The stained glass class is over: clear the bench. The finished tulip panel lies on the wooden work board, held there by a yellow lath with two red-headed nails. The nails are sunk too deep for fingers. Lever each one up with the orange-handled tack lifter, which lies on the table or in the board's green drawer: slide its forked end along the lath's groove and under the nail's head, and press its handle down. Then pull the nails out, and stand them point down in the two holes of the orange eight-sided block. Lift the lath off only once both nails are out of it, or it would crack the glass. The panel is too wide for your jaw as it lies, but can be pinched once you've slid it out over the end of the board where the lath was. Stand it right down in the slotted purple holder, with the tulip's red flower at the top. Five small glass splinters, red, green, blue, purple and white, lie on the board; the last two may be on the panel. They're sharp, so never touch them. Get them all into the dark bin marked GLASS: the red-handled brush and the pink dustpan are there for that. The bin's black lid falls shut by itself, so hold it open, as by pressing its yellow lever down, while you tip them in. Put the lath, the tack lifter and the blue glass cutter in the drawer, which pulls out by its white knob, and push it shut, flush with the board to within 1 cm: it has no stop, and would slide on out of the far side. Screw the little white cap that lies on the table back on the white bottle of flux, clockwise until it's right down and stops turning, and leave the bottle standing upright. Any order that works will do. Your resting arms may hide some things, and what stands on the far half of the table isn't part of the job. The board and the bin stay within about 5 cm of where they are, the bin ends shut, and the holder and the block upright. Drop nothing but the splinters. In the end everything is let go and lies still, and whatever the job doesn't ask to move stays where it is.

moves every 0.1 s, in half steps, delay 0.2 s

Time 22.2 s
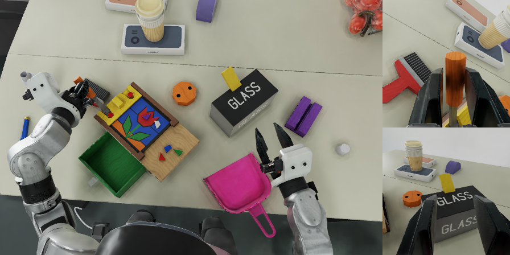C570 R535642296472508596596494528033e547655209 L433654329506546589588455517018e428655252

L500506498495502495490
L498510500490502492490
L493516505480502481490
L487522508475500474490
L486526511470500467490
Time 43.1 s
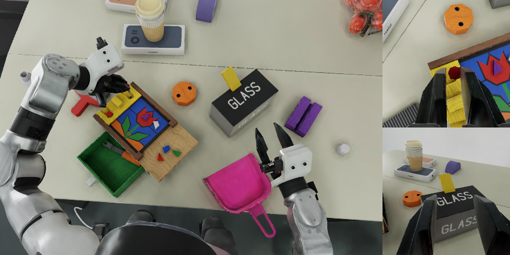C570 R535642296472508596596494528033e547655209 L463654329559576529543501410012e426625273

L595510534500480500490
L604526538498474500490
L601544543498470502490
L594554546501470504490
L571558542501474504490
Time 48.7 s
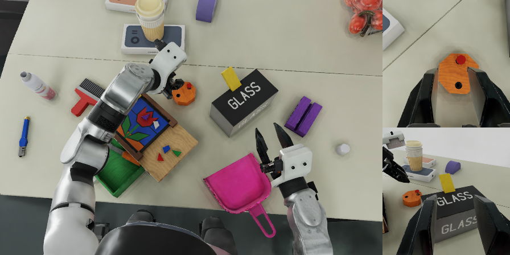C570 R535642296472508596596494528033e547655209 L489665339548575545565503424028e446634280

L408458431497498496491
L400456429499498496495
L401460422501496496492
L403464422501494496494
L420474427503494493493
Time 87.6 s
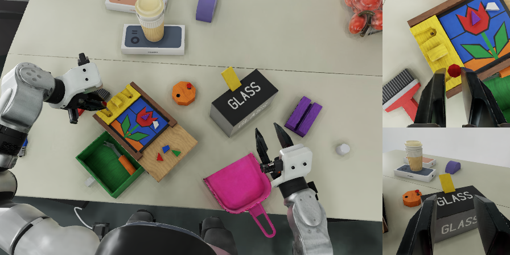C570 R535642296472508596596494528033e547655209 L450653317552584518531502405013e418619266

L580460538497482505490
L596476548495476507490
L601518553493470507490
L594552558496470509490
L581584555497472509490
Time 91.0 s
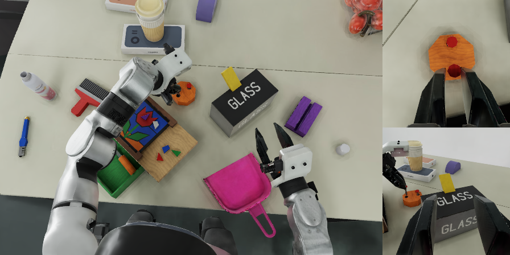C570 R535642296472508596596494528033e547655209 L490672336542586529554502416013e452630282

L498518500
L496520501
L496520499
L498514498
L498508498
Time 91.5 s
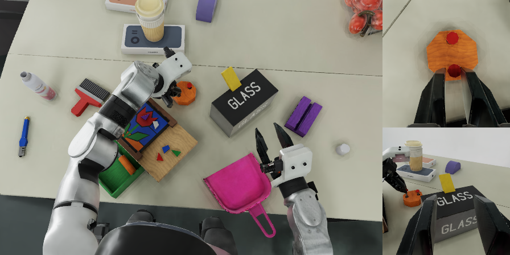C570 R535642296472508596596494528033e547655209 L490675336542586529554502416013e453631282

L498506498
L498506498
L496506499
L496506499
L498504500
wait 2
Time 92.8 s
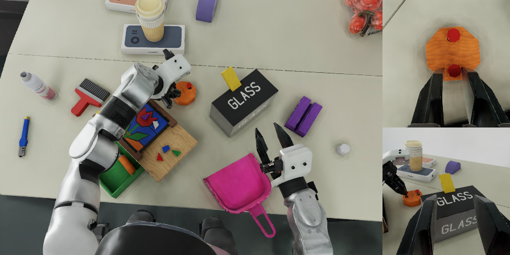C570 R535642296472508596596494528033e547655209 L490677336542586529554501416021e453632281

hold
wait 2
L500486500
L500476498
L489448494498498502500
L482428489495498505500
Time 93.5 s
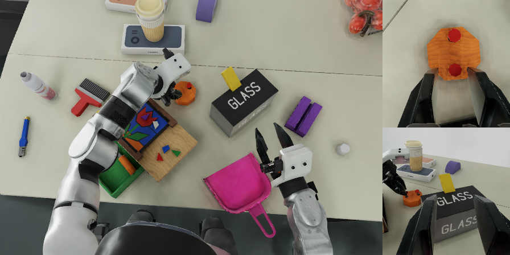C570 R535642296472508596596494528033e547655209 L489676336542586529555502416027e452631282

L445422475483490517510
L414432461472484527510
L383450450462478535513
L372466446458476540509
L375490449460476540500
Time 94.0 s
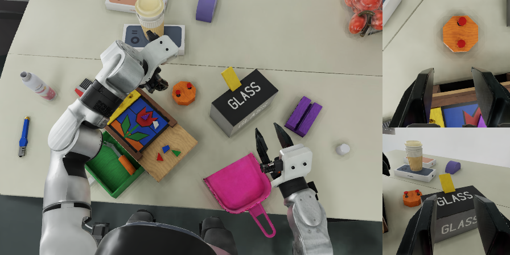C570 R535642296472508596596494528033e547655209 L476657332528593523560501420040e447619283

L382506456464476537500
L413514469474482527500
L438512481483488519500
L468508490492494510500
L483504497497496505500e502490500
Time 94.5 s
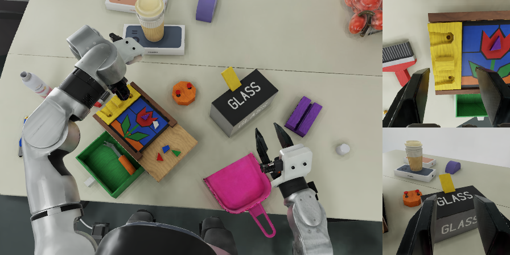C570 R535642296472508596596494528033e547655209 L455656324503600503570499428045e444610282

L490502502e502490500
L496504499
L492504499
L494502501
L494502501
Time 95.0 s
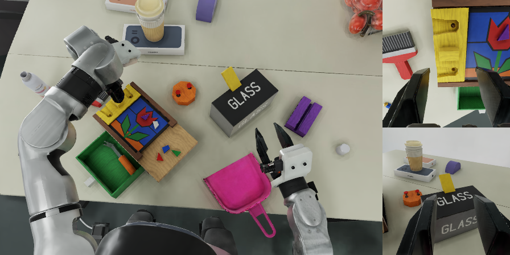C570 R535642296472508596596494528033e547655209 L453656323502600501570500429045e443609282

L496502501
hold
hold
L500514502
L498528502500498500500
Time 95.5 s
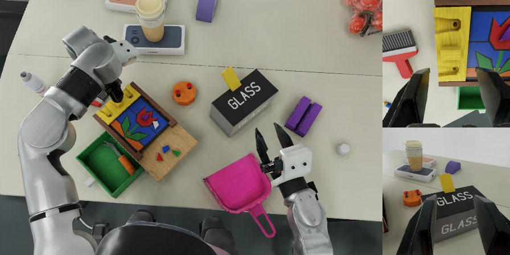C570 R535642296472508596596494528033e547655209 L453656323502600501571500430045e443609282

L501540504
L505544503
L505540503
L505532503
L507516503
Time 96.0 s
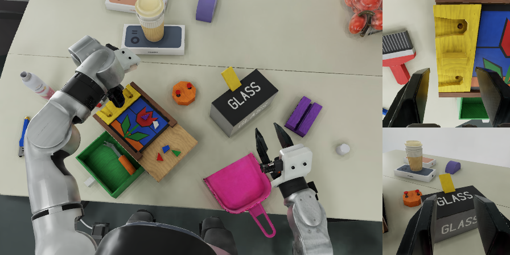C570 R535642296472508596596494528033e547655209 L452664323501600500572500430045e443613283

L507506503
L505500503500500500460
L504500501500500500460
L502500500500500500470
L500498500500502500475
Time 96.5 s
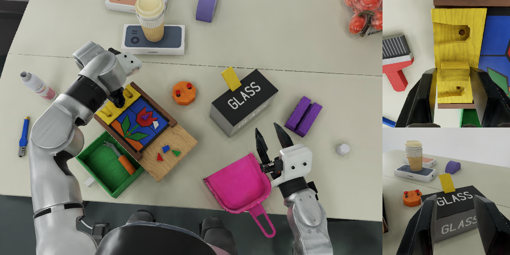C570 R535642296472508596596494528033e547655209 L452667324501600501572500431028e444615283

L502498500500500498475
L500500500500500500475
L500486500
L500472500
L497456496500510498490
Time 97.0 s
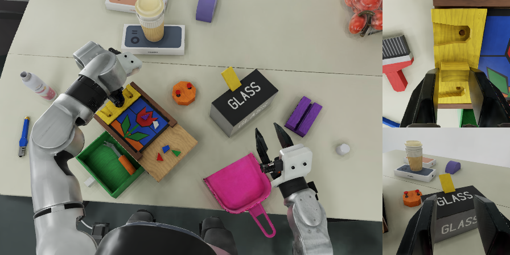C570 R535642296472508596596494528033e547655209 L453667324501600501572500431026e443615283

L492448491497522496490
L491464481497544492490e458460481
L491482473496560491490e447468475
L499498460496570489490
L502502455500574490490
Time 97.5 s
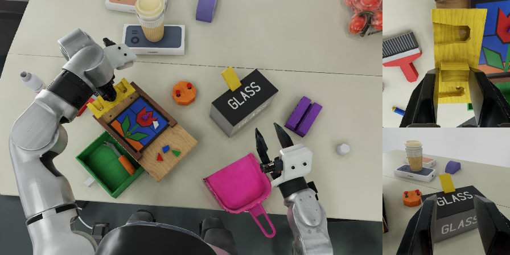C570 R535642296472508596596494528033e547655209 L450657323504600501561498420026e438609280

L505498450504576489490
L507500446506576491490
L510500441509576492490
L509500439509576496490
L508504433510578500490
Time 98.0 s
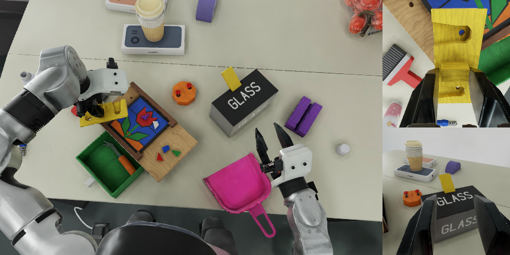C570 R535642296472508596596494528033e547655209 L448657312511599498513497401026e424606271

L506510430509576503490
L502518422507576505490
L502526418506576509490
L500530421502568512490
L501534427500562512490
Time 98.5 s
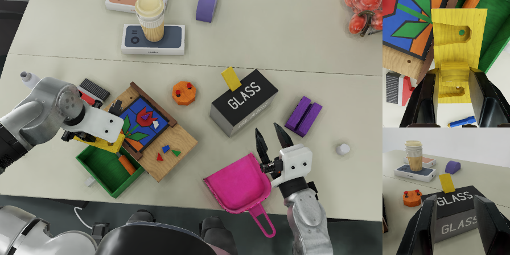C570 R535642296472508596596494528033e547655209 L447659294507600500455503411026e415604259

L501528447497544509490
L499520462497530505490
L500512480498514502490
L500508488498506500490
L501506494
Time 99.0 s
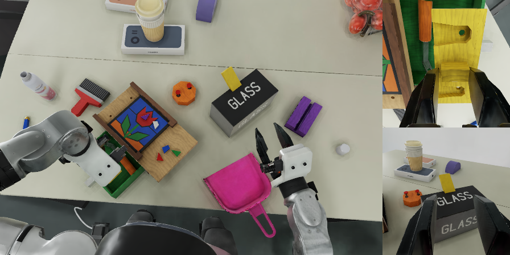C570 R535642296472508596596494528033e547655209 L447663284501600500430501428026e412604253

L501504496
L501504496
L501504496
L501502496
hold
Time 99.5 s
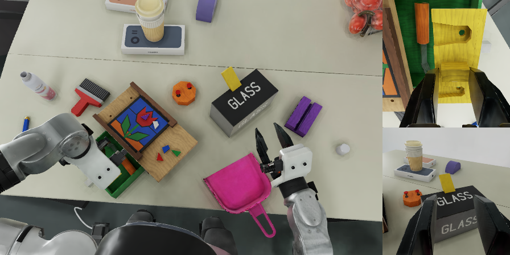C570 R535642296472508596596494528033e547655209 L446664283501600499429500429026e412604253

hold
hold
L500512500
L502522502498500502490
L500540502
L498548502
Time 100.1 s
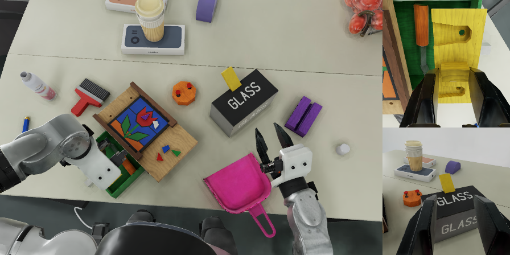C570 R535642296472508596596494528033e547655209 L447665283501600498429500430026e412605253

L494538503
L496532503
L496528503
L496528501
L494524503
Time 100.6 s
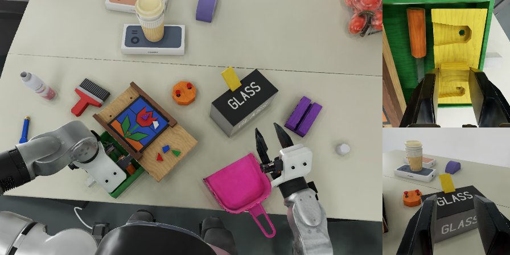C570 R535642296472508596596494528033e547655209 L448673283501600497428499430026e413607257

L494520503
L496518503
L496516501
L496516501
L496516501
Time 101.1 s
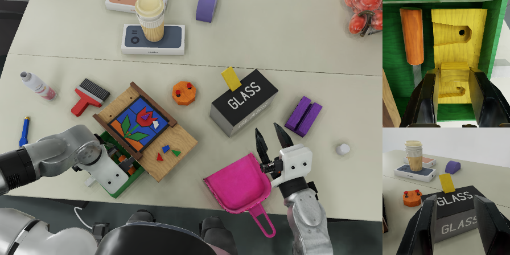C570 R535642296472508596596494528033e547655209 L448678283501600497428499430026e414608259

L496510501
L496506501
hold
hold
hold
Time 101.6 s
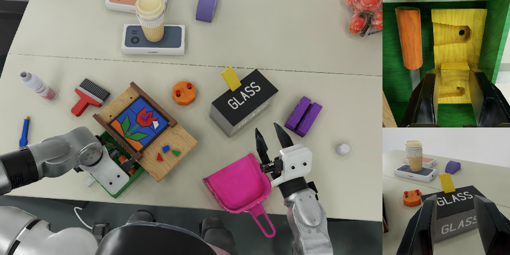C570 R535642296472508596596494528033e547655209 L447680283501600498429499430026e414609260

hold
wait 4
L500498500500498500514
L500498500500498500507
hold
hold
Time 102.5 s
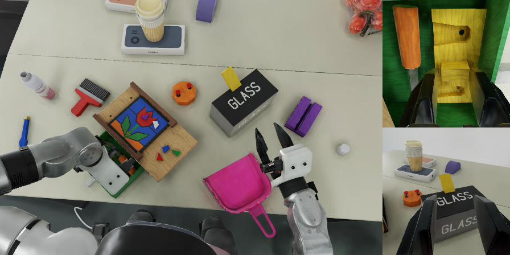C570 R535642296472508596596494528033e547655209 L447680283500600498429499429030e414609260

hold
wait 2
L500486500
L500472500
L502440498
L505416495
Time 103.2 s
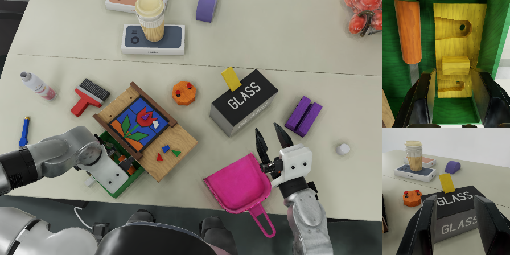C570 R535642296472508596596494528033e547655209 L446679284500600499430499429032e414609259

L482428513501484492500
L461454531501464486500
L438484550505446481500
L433500559508438478500
L431510557510434476500
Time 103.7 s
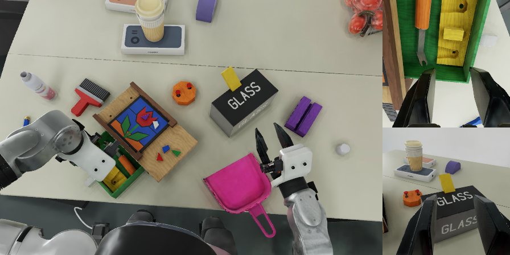C570 R535642296472508596596494528033e547655209 L441666288504600502441504419032e412605252

L428512554510432476500
L430510549510432476500
L432510549510430476500
L435510544512430476500
L434510542512430476500
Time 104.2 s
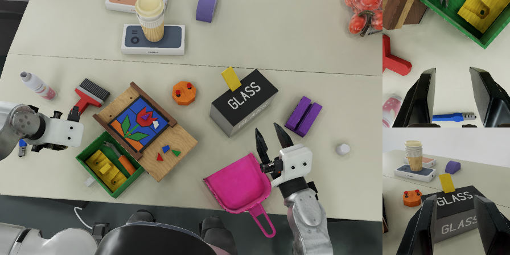C570 R535642296472508596596494528033e547655209 L426667300517598514489516402032e411605250

L436510538512430477500
L435510536512430477500
L436508530512428477500
L436508526512428476500
L436508520512428476500
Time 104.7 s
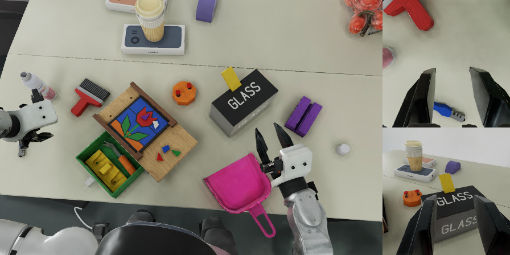C570 R535642296472508596596494528033e547655209 L412670308521592532541521411032e411607252

L438508517510428478500
L439506513510428478500
L439508509510428478500
L441510500512428477500
L442508496512426477500
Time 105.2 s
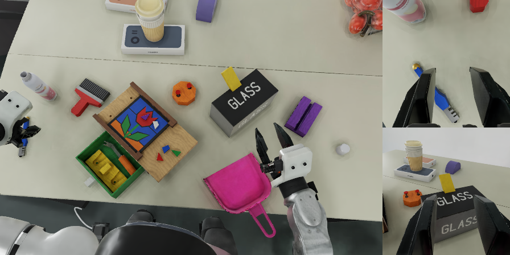C570 R535642296472508596596494528033e547655209 L400672312516586548583515446032e411609253

L450506491511432480500
L455506486509440482500
L467506486506456487500
L476504488504470491500
L482502491502482498500
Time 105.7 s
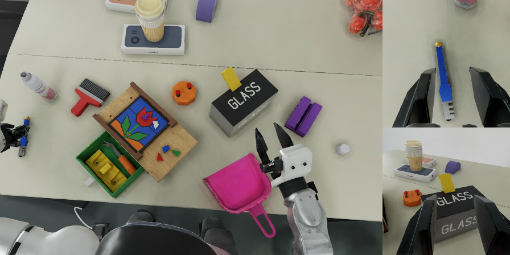C570 R535642296472508596596494528033e547655209 L390675311502580559600501494032e411610252

L484502491500490500500
L486500492
L486500492
L486500492
L486500492
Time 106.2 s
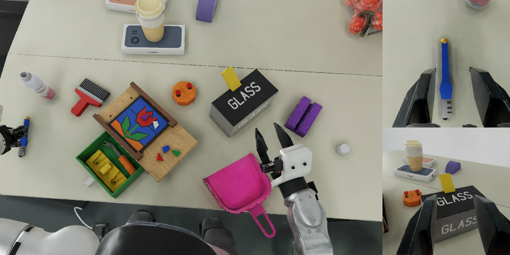C570 R535642296472508596596494528033e547655209 L389675311500580560600499500032e411609251

L489498496
L492498499
L496498499
hold
hold
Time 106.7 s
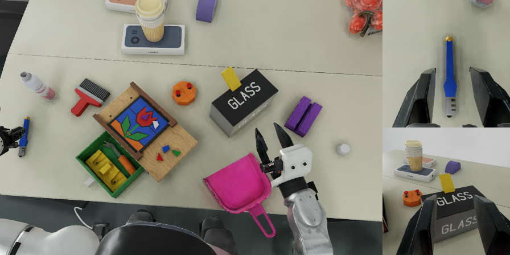C570 R535642296472508596596494528033e547655209 L387675310498580560600500502032e410609251

hold
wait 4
L498510502
L496520503
L493526505
L493526507
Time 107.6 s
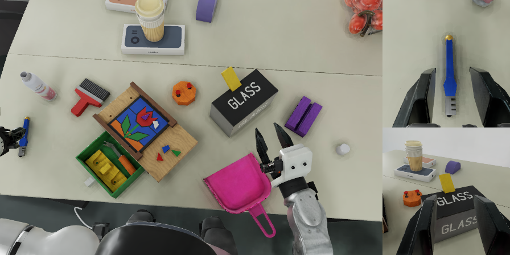C570 R535642296472508596596494528033e547655209 L387676310499580560600500502032e411610252

L493526507
L493526507
L497518515
L497514517506498501500
L498506513
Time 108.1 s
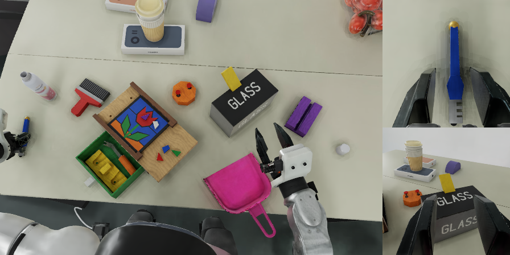C570 R535642296472508596596494528033e547655209 L387685310499581558600500502032e411616255

L498498511
L499496506502500500468
L499498504502500500468
L498498502502500500483
L498500502500500500491
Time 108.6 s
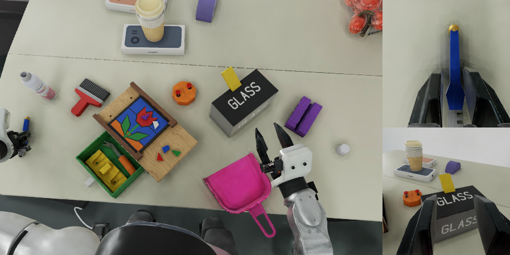C570 R535642296472508596596494528033e547655209 L387685311499580560600500502014e411618255

L498500502500500500491
L498500500500500500491
L500486500
L502474500
L515452505500504500491
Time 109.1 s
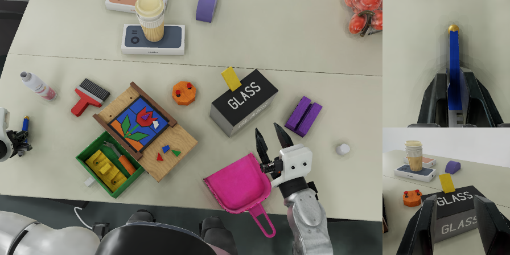C570 R535642296472508596596494528033e547655209 L386685311498580560600500503009e411617255

L524438510498508500491
L557436512498526500491
L585446511496544501491
L596458503496558501491
L595466497496566501491
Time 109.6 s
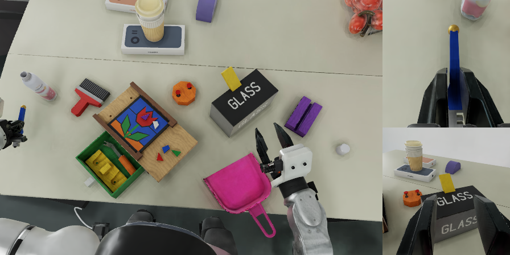C570 R535642296472508596596494528033e547655209 L394671314506579561600500491009e411609251

L585472489498568502491
L581474487500570502491
L576476484502572502491
L572478483502572502491
L569482479502572502491
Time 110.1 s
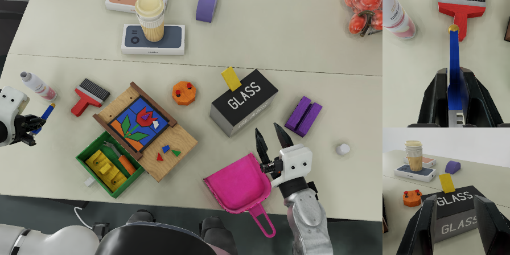C570 R535642296472508596596494528033e547655209 L410665312531580552586499449009e411606249

L569484479502570502491
L565484476502570502491
L562484475502570502491
L558486473504570501491
L558488471504570501491
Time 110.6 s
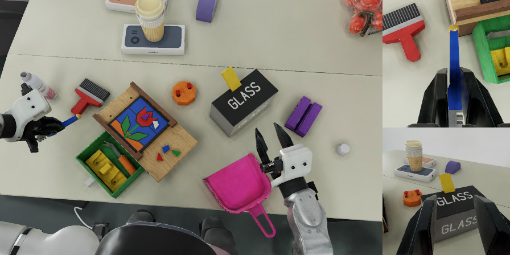C570 R535642296472508596596494528033e547655209 L425662307552580529549499413009e411607251

L556490470504570499491
L556490470504570499491e504524520
L553490468504570499491e504526522
L554484472506570499491
L553478478510568498491
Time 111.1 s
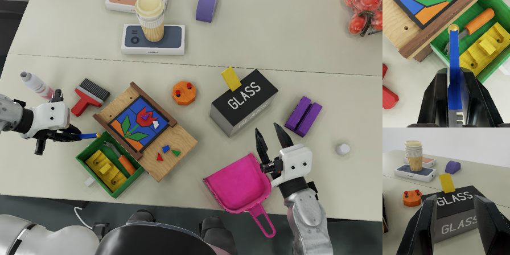C570 R535642296472508596596494528033e547655209 L438663297559580494495497400009e412611256

L546488473506562499491
L541494470504558499491
L539494471504554497491
L538494473504552497491
L538494473504552497491
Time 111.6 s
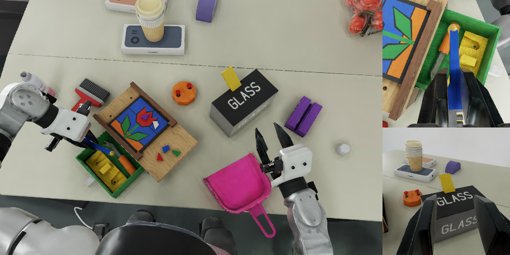C570 R535642296472508596596494528033e547655209 L447661291552580471452499412009e414614261

L531494480504540497491
L521496484502530500491
L512498490502516500491
L509498492500510498491
L508498497
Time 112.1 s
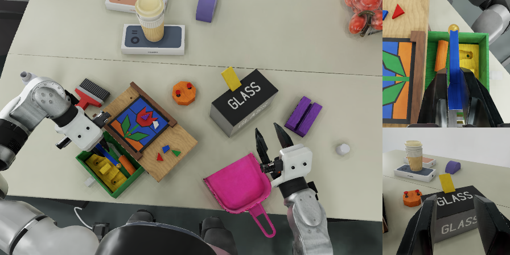C570 R535642296472508596596494528033e547655209 L452660287544580460432501427009e416615264

L508496499
L510494500
L511494502
L508494501
L506496501
